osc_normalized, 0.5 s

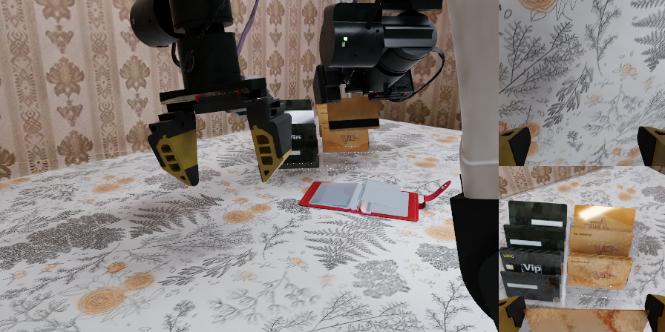R 361 -42 140, 72 -50 -48, -56 -83 2, 85. L 301 276 97, -17 -3 -99, -88 -45 16, 79. Camera -8 536 228, 69 -65 -30, -69 -73 0

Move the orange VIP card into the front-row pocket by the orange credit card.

[0.142, -0.141, -0.112, -0.036, -0.091, -0.064, -0.74, 0.002, -0.001, 0.000, -0.002, -0.008, -0.003, -0.70]
